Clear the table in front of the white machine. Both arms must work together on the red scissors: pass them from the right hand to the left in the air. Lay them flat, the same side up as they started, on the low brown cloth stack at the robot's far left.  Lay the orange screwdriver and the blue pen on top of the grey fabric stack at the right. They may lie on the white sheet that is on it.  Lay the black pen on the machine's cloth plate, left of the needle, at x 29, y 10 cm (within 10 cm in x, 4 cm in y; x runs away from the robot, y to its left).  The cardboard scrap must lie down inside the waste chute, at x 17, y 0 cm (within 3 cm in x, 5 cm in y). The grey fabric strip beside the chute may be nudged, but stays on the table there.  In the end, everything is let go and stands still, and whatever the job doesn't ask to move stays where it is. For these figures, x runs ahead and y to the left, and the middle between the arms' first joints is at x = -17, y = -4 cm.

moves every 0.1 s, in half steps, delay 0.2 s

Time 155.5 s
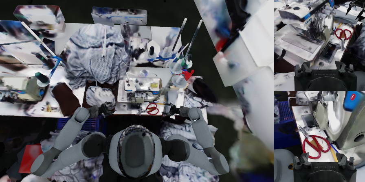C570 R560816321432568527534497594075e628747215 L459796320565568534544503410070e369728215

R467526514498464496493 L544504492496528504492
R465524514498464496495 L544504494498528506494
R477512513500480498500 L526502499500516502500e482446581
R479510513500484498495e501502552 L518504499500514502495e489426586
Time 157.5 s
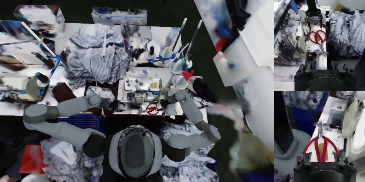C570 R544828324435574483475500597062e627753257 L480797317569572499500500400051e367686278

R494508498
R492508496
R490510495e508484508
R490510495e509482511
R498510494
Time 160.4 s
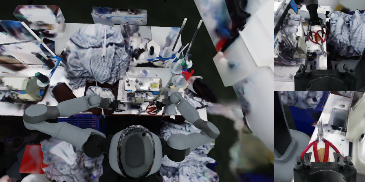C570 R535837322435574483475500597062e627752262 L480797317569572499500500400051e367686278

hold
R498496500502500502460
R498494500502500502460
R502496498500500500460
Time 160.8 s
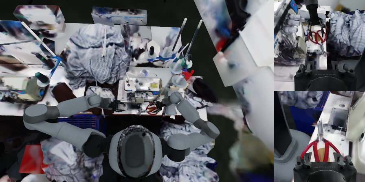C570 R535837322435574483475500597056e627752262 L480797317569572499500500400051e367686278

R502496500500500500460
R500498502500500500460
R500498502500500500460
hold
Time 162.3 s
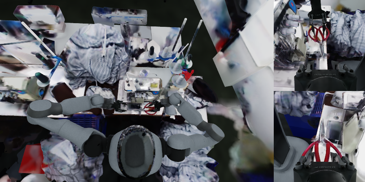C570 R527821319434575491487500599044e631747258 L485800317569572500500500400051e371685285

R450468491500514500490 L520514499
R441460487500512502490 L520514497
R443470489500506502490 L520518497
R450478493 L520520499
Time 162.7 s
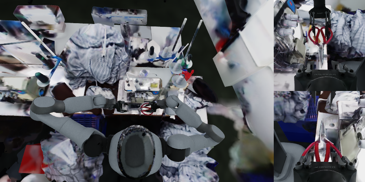C570 R517814318433575499497500600044e630748257 L489802317569572500500500400051e374686291

R456482496 L518518499
R466488496 L516514501
R480494497 L514514499
R492498498 L512514499
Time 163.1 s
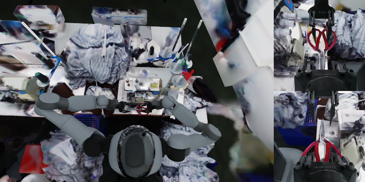C570 R510811317433574499498500600044e628751259 L492806317569572500500500400051e377687296

L510512499
L510510501
L508510500
L508508500
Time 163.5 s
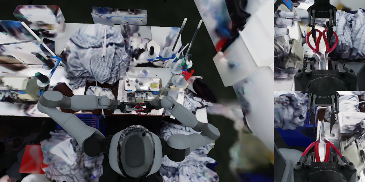C570 R508810317433574499498500600044e627752260 L495808316569572500500500400051e380688300

L508508500
L508508500
Re506490502 L504506500
Re506490502
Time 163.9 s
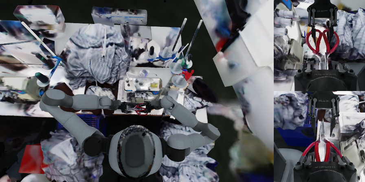C570 R508810317433574499498500600044e627752260 L497810316569572500500500400051e382689302

hold
hold
hold
L500500496500502498484
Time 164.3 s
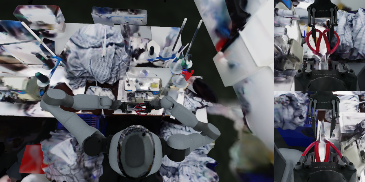C570 R508810317433574499498499600044e628752260 L497810317569572499500500400051e382690303

L502498494500502498484
L500500494500500500460
L498502496500500502463
L498502496500500502475
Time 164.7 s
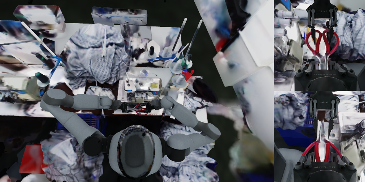C570 R508810317433574499498499600044e628751260 L497810316570571499499500400026e382690303

L498502500500500500479
L498500500500500500479
L498500500500500500479
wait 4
R500500502500502500515
R500500502500502500515
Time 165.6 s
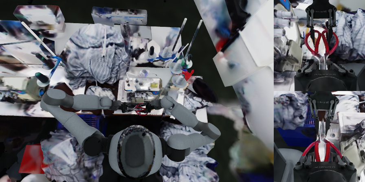C570 R508810316433574499498500600044e628751260 L497810316570572499499500400022e382690303

R500500500500502500512
L504498500
L504498500
L504498500
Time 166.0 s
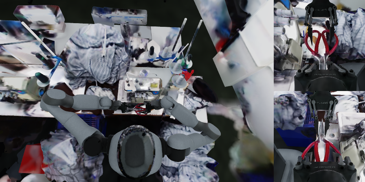C570 R508810317433574499499499600057e628751260 L497811316569572499499500400022e382690303

hold
R522478499
R542456498
R534466502
R534486504504494496500 L476494503
R544496500502488496500 L452488505500498500490
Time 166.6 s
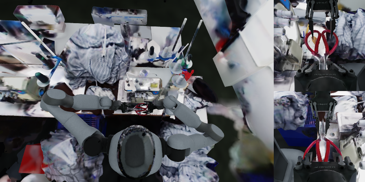C570 R513805316433574499499500600057e631747258 L497810316570572499499500400022e381690302

R552510509502488492500 L439486509
R545524513502488492500 L444484505500496500490
R540528510500486492500 L444484507
R543530510500486492500 L444484507500496500490
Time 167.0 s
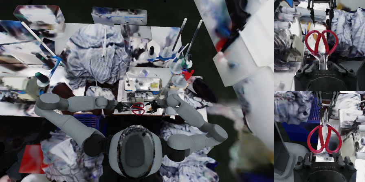C570 R522806316436576495490498599057e634742258 L486808317570572500500500400022e374689292

R539528512502486492500 L441486509500494500490e458514418
R540530508502488492500 L439486509500494500490e459524412
R536528508500488494500 L441488509500492500490
R536528508500488494500 L441488513500488500490
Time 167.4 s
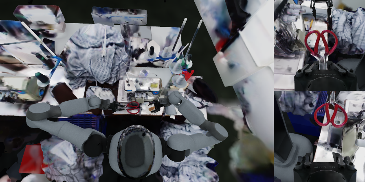C570 R530811318441580489480498598057e634741260 L475805317570572502503500400022e366692275

R529528514502488494500 L441492511500482500490
R523528511500488494500 L443492513500478500490
R517528511500490494500 L453492515500470496490e517658333
R513528513500492496500e495496522 L451490523502464496490
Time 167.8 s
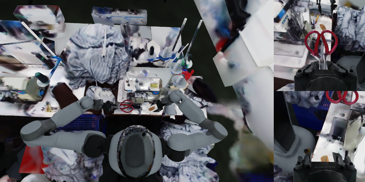C570 R537817319446583484471499596057e633741262 L461805318567573508513499401022e361708249

R507528512500494496495e497494522 L443498513500464500490
R507526512500496496495 L447500509500464500490
R502516508 L472500504500478498490
R502516508500496500500 L478502505500484498490
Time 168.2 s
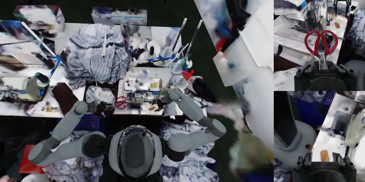C570 R539822321449584482467500594053e632742266 L450804323564572527539500408022e366727224

R500518508 L472502506500484500490
R500514506 L478502503498488500490
R500514506500498498495e499492516 L482502503500490500490
R500516508502496498495e497490518 L480502503500488500490e505494484
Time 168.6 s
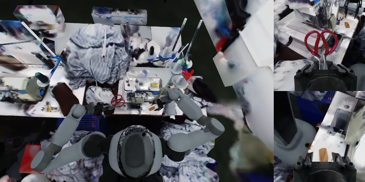C570 R539825322449584482465500594053e631742268 L445804324561572533548500412022e369730216

R500514506 L480504501498490500490e503490486
R500508504 L492502500
R500508504500498498500 L492502502500496498490
R498508504 L490502501500494498490
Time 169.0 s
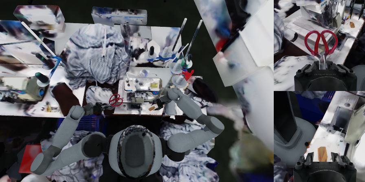C570 R539827323450585481464499593048e630742269 L442804325559572537553501415022e370729213

R498508504 L488502501498492500490
R500510504e499492514 L490502501498494500490e498490494
R500510506500498498500e499490516 L492500500500494500490e498488494
R502508504 L490502499
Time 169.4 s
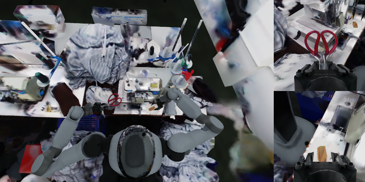C570 R539829324451585481464499593048e630742271 L440805325557572539556500417022e370729212

R500504504
hold
hold
hold
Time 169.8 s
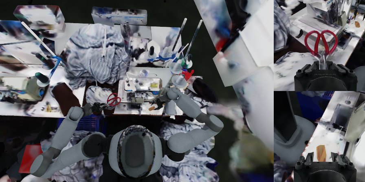C570 R539829324451585481463500593048e630741272 L438805326556572540558501418022e371728210

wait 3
R494512494510490493500 L476502503500486498490
R487522485521482483500 L452506505500474498490
R475520481513486491500 L442508507500470500490
R477518485 L441506509500472502490
R490520495 L442506507500472500490e518494467
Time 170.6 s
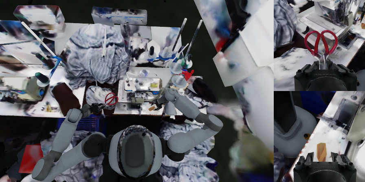C570 R539833324459590485456495590048e629742273 L432806326552572546567500426022e374729205

R492518496 L442506507500472500490e516492471
R494512498 L440508505500470502490
R496510496 L440506507500470500490
R498506498 L444506507500472500490e515498479
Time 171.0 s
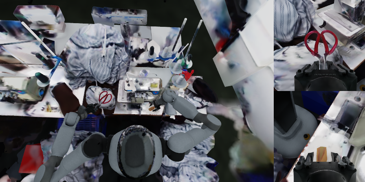C570 R536836323459590485455494589048e628743274 L420807328541572556581500441022e378730198

R498502498 L439504509500472500490e509494484
R500502498500502500460 L442508505498472500490
R500502498500502500460 L440508505500470502490
R500500498500500500463 L441504509502472502490e509500490
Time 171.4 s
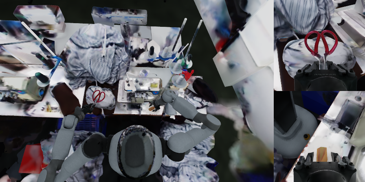C570 R536837322459590485455495589042e628744274 L408808329529572563591499459022e382730194

R502500500500500500481 L443504509500472500490e500492496
L442508507500474500490
L442508505500472500490
L440508507500472500490e496496502
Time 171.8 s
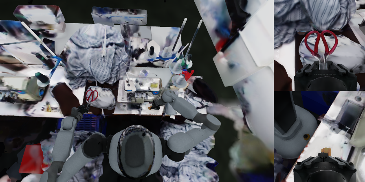C570 R535837322459590485455494589000e628744274 L394810330514572568598499481022e385731191

L443506509500474500490e485484509
R488472495502510506500 L442512503498478502490
R478444493503520512500 L444512503500478502490
R484458493502514508500 L466506504500486502490e483484509
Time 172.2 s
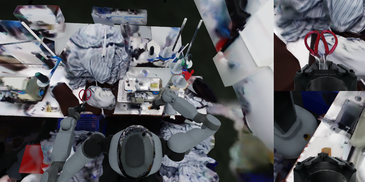C570 R535835322457589487458494591000e628743272 L382812331500572569600499501022e384731191

R470476496501514510500 L466508504500486500490e473472515
R450480499503524516500 L452510505500482502490
R442486499505528518500 L440516503498480502490
R440496497503526518500 L444512505500480500490e483494519
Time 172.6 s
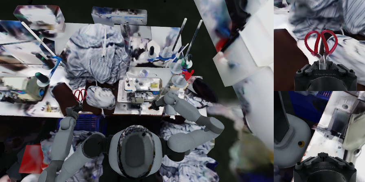C570 R530829322450586494470489595000e631742268 L375813332492572569599499512022e383730193

R438498497501526520500 L442514505500480500490e477484521
R436498500503526520500 L442516503498482502490
R436498500503526518500 L440516503500482502490
R434498496503526518500 L442514507500482500490e483498523
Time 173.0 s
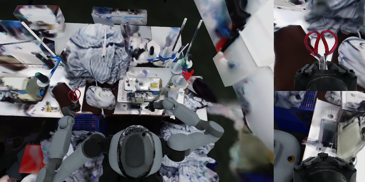C570 R518828324439579508492484598000e631746262 L363816333482572567596499526022e380730196

R434498500503524518500e476548469 L442516507500482500490e478492527
R434500500501522516500e469552472 L440514505500484502490
R436500506501520516500 L442516503500482502490
R436500506501518516500 L442514507500482502490
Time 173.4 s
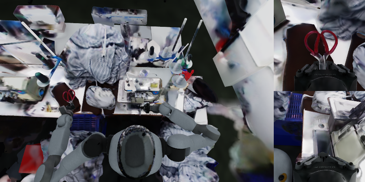C570 R506828325433571523513481597000e627753256 L351819334474572564592499539022e378731200

R445506509501516512500 L443514509500482500490e482502529
R452514507500512508500 L442514507500482502490e480498529
R464518508500506504500 L450516507500488502490
R472520506 L462522508500490500490
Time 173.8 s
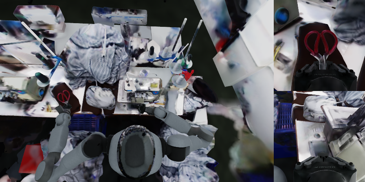C570 R494829328430563533528482594000e621762254 L338822334464572560585499552022e376733204

R486514505 L476512507
R486512505 L485512509
R485512509 L487518511
R486508505 L489512509500498502490
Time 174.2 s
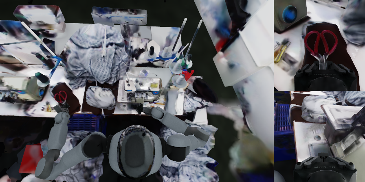C570 R491832329430563533529482594000e617766254 L333826335462572558583499556022e375735208

R488508505 L492510508
R488510505 L495510512
R488510505 L495512510
R492506506 L496506508
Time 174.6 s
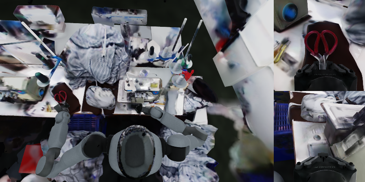C570 R489835330430563533529482594000e615768255 L331829336461572558582499557022e374736210

R492504506 L496504508
R490504503 L495504510
R488506503 L497506510
R488506505 L497506510
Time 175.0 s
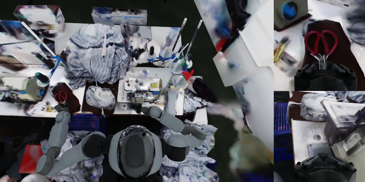C570 R487837330430563533529482594000e613769256 L330831337461572557582499557022e374737212

R490506505 L497504510
R494502504 L498500508
R496498502 L498498506
R496496502 L500496506
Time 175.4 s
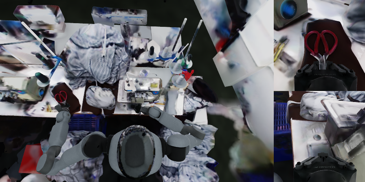C570 R486838331430563533529482594000e612770257 L330833337461572557582499557022e373737213

R496496502 L500496506
R496496502 L500496506
L500496506
L500496504
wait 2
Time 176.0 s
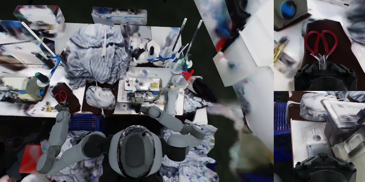C570 R486838331430563533529482594000e612770257 L330833338461572558582499557022e373737213

R519478491500500500514 L504496504
R537456482500500500509 L510494509
R547450479498500500507 L512494509
R555464481496488492510 L517500511
R567478484495476486510 L519506511
